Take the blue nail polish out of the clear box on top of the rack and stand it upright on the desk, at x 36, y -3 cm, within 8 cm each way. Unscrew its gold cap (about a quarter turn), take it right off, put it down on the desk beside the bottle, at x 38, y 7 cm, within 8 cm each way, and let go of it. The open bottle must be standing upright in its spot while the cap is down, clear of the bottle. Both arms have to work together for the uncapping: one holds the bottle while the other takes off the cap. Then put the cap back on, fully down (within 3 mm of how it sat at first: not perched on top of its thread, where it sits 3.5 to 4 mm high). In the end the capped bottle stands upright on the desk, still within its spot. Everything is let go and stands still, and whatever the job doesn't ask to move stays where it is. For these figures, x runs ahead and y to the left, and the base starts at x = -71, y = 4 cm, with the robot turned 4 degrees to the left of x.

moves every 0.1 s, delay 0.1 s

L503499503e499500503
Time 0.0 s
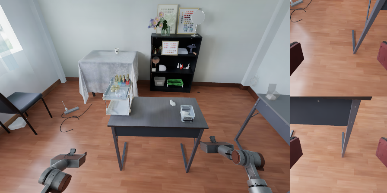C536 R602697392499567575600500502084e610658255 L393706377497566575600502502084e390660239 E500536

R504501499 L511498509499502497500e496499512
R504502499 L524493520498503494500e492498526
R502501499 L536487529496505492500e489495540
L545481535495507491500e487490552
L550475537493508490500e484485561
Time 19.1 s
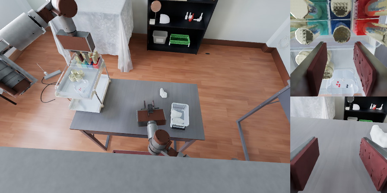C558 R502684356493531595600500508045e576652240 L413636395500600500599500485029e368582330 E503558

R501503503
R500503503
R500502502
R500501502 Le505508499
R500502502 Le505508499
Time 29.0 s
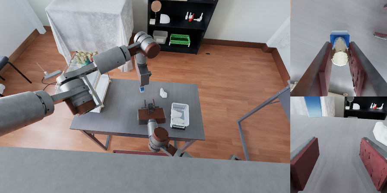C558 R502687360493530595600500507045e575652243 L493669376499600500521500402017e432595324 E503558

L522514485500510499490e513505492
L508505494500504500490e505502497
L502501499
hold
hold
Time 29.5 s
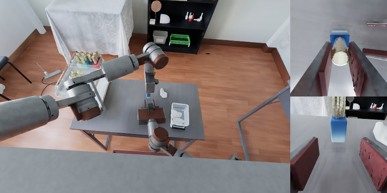C558 R502687360493530595600500507045e575652243 L501675371500600500508500400017e438597320 E503558

hold
R500502504 L500502500500500500504
R500503507 L500504500
R499504510 L500507500500500500490
R499505511 L500508500
R499503507 L500505500500500500504
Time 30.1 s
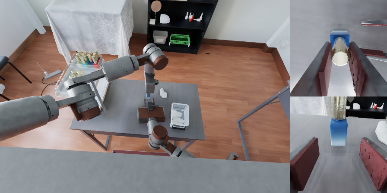C558 R502689363493531595600500507045e574651245 L501677371500600501508501400017e438597320 E503558

R499502507 L500504500
R499503509 L500504500500500500490
R499503508 L500504500
R499503506 L500503500500500500504
R499503507 L500502500
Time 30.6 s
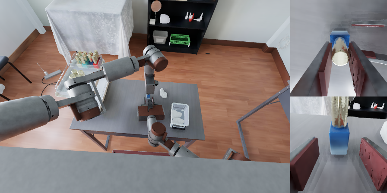C558 R502691367493530595600500507045e573650248 L501679372500600501508501400017e438597320 E503558

R500503507 L500502500500500500490
R500501504
R500501503 L500501500500500500504
R499502504
R499502505 L500501499500500500490
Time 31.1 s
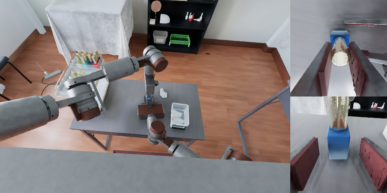C558 R502692370493530595600500507045e572650251 L501679372500600501508501400017e438597320 E503558

R499502504
R500501502 L500501500500500500504
R500500502
R499501503 L500500500500500500490
R500501503
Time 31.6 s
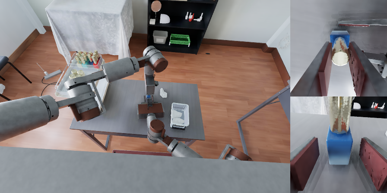C558 R502693371493530595600500507045e571649252 L502679371500600501508501400017e438597320 E503558

R500500501500500500460
R500500500500500500460
R500501500500500499474
R500500500500500500480
R500500500500500500480
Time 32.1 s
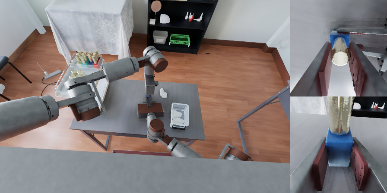C558 R501693372493530595600500507022e571649253 L501680371500600501508501400017e438597320 E503558

R501501500500500500480
L500500500500480500490
L500500500500460500490
L500500500500456500490
L500500500500456500490
L500500500500456500490
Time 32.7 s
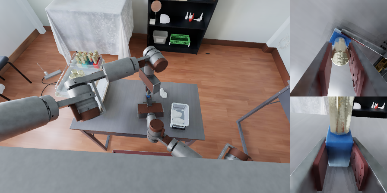C558 R501693372493530595600500507022e571649253 L501680371500600501560501420017e438597320 E503558

L500500500500455500490
L500500500500467500490
L500499500500479500490
L501499500500481500490
L500499500500481500490
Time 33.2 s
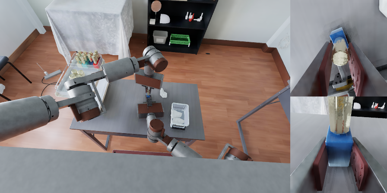C558 R501693372493530595600500507021e571649253 L501679371500600500596500473017e438597320 E503558

L500499500500481500490
L501499500500481500490
L500499500500481500490
L500499500500481500490
L500500500500477500490
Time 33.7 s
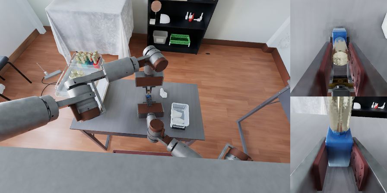C558 R501693372493530595600501507021e571649253 L501679371500600500600500510017e438597320 E503558

L500500500500472500490
L500500500500484500517
L500500500500497500517
L500500500500500500508
hold
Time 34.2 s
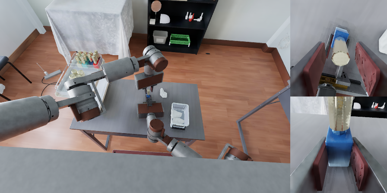C558 R501693372493530595600501507021e571649253 L501679371500600500593500537033e437598320 E503558

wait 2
L500500500504503501500
L500500500508506501500
L500500499511508501500
L498501499513509502500
L498501499513509502500e489533483
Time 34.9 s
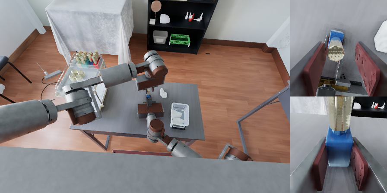C558 R501693372493530595600501507022e571649253 L503678371500599513596496528033e433604319 E503558

L498501499513509502500e491535479
L499502498513509501500
L501500498514510501500
L499501499514510502500e489527481
L499500499514510502500e491529476
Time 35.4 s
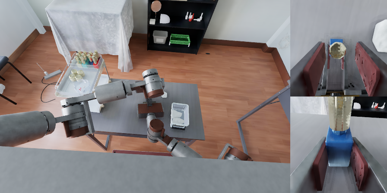C558 R501693372493530595600501507022e571649253 L502677371501592538599495509033e426618312 E503558

L499501498513509501500
L499501499513509502500
L499500499513509502500e491527472
L500500498513509501500e491528468
L499502498509506501500
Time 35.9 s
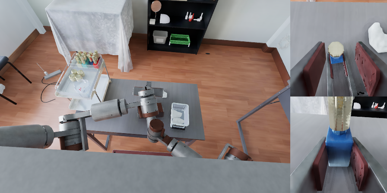C558 R501693372493530595600501507022e571649253 L503676371508580560599498490033e421630300 E503558

L499502498506504501500
L499500500503502500500e500509487
Le503507489
hold
hold
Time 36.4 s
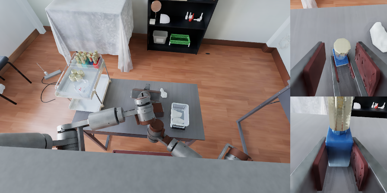C558 R501693372493530595600501507022e571649253 L501678371510575565599500486033e418636293 E503558

hold
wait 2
L500501500
L501502500
L501502500e510508483
Le512510478
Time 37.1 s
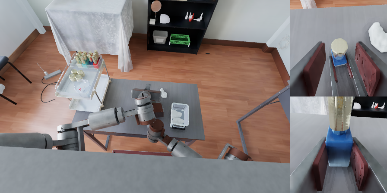C558 R501693372493530595600501507022e571649253 L502677371510575565599500485033e419637293 E503558

L501502498499499500476
L501501499500500500476
L500501500500500500491
L500501500500500500494
L500500500500500500493
